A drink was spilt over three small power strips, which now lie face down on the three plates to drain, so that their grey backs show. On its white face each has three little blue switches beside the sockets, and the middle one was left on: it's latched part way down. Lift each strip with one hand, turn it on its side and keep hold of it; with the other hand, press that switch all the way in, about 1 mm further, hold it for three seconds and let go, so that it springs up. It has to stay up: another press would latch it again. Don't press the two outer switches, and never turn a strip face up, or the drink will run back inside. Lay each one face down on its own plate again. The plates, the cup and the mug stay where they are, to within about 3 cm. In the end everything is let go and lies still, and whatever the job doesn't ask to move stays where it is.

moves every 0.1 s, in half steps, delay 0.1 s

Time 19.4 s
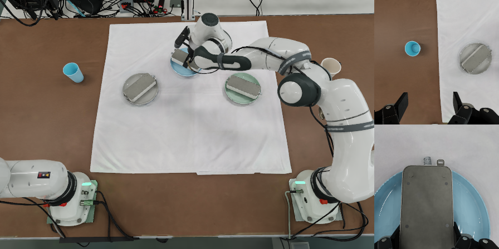C569 R495755442474595516549499587071e593661349 L378644404501600499600499497063e371591288

R492498502500500502460 L558538511500498468460
R492496502500500502460 L560544511500500468460
R492496502 L568546511502500468464
R492496502 L580548511503500464481
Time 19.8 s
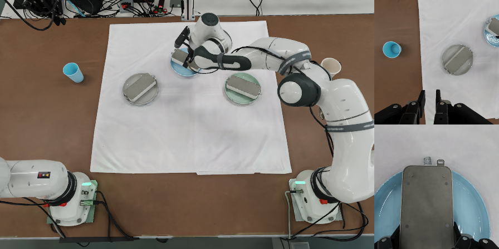C569 R495755442474595516549499587071e593661349 L389650406519598498598481499007e371591289

R494496502 L558536507502500474493
R494484502 L562538507502502472500
R494472500 L570538509502502470500
R496460500 L584544511505502464500
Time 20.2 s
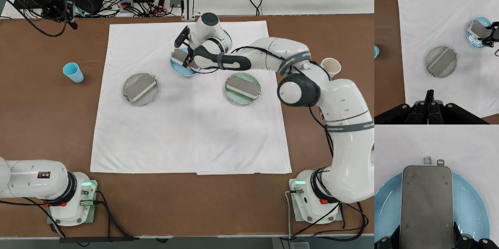C569 R495755443474595516549499587071e592661349 L397655407531595499595469499000e371591289

R498464498 L564536509502502474500
R502444498500500500490 L564540509502500474500
R506424496498500500490 L570540509502500470500
R508404492498502500490 L582544511505500466500
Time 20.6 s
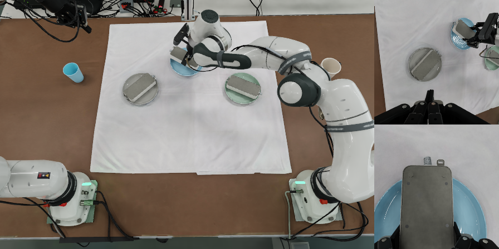C569 R493751444473595516550500587071e592660349 L407661408544590499590456500000e371591290

R510416490 L562536509502500474500
R512414486492504506490 L564538509502500474500
R516416480488508512490 L572536511502500470500
R516412476486510516490 L584542513505500466500
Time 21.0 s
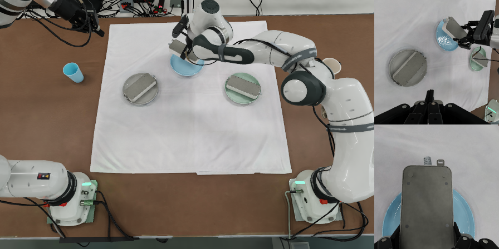C569 R492739445471594517551500586071e593656349 L417667409556583499583444500000e372592292

R520432476488508512490 L564536509504500474500
R522432468486510514490 L566540509502500474500
R521432460482512518490 L572538511502500470500
R521428454480514524490 L582540513505498466500
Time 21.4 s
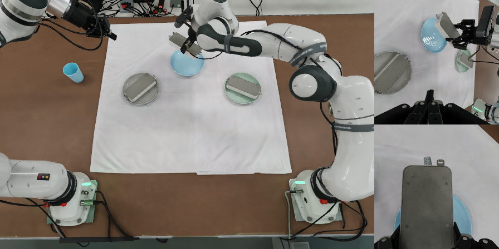C569 R493729445464592514555509583071e597650349 L427673411568574499574432500000e372593296

R523424454480518526490 L588548515505498462500
R529424450480518528490 L590552515503498462500
R531434448480518526490 L582550513503498464500
R531440444480518526490 L582548515503498462500
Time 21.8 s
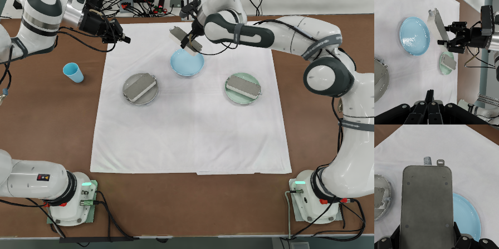C569 R493718442452587509559524577071e605643350 L439679412580559500559420500000e373594302

R533446442480520526490 L582546517505498460500
R531458444482518524490 L572540515505498466500
R533464442480520526490 L574542513503498462500
R533468440478522528490 L578540513503498458500
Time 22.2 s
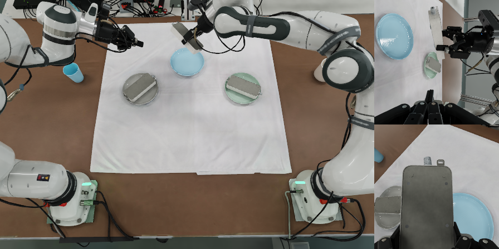C569 R494710439440580505560540569071e614637350 L450687414590543502543410501000e374598311

R531476446482520522490 L566528511503500464500
R535484447480522524490 L568532513503500460500
R535488445478524526490 L572530519503498454500
R533494444476526532490 L578528523503498452500
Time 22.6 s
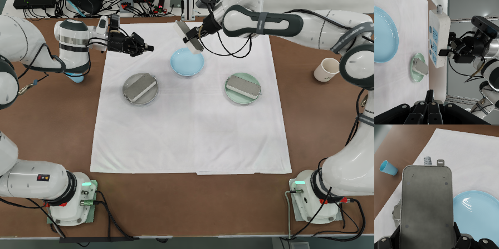C569 R495705435429571504559556558071e623633350 L460693414597526502526403501000e375603320

R537500443476528534490 L578536525503498454500
R535506445475528536490 L574534527503498464500
R529510448475526538490 L568530529504498472500
R523512452473526540490 L562524527504498482500
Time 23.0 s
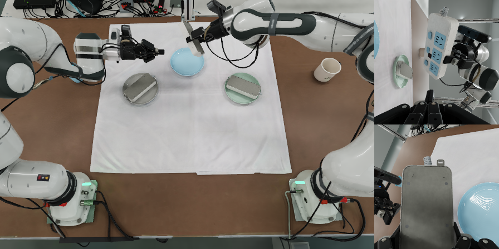C569 R498702430418556508554574540071e634634351 L472700416600505503505400501000e377612332

R519512456473526542490 L558516525504498488500
R515510464482518532490 L544506519504500492500
R513508464482518532490 L540506517504498494500
R511506464482518530490 L536506517
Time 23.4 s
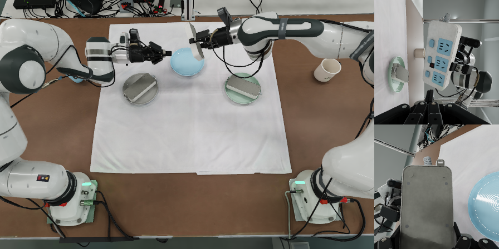C569 R500703428411544512546585527071e644640354 L478703417600501502501400501000e378618337

R509504464484516528490 L532508514
R507504460484516528490 L530510514
R507504460484516528490 L528510514
R507502460484516528490 L528508514
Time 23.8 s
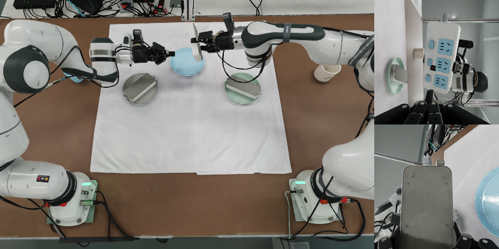C569 R500703428407533517536592516071e650651356 L481705418600500502500400501000e379620338

R507502458488510522490 L524506514
R507500456488510524490 L524506514
R507498456486512526490 L524506514
R507496456488512522490 L522506512
